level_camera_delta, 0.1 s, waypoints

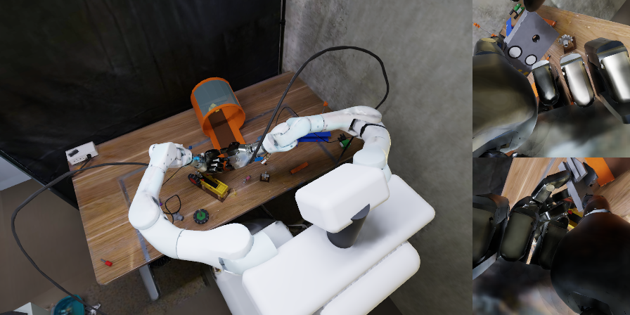R -6 998 653, -15 89 42, 93 -2 36, 30, tips 35 -138 243, 37 -177 243, 32 -137 143, 51 -142 133, 63 -143 118. L -22 1037 699, 98 -2 19, 3 100 -6, 46, tips -45 139 236, -46 195 237, -17 148 143, 1 156 132, 19 160 122. Camera 1249, 0 83 55, 100 0 0

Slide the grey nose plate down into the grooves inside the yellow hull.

R498515505500501500496t501498499i500502499 L500500500500500499454t500500500i500500500
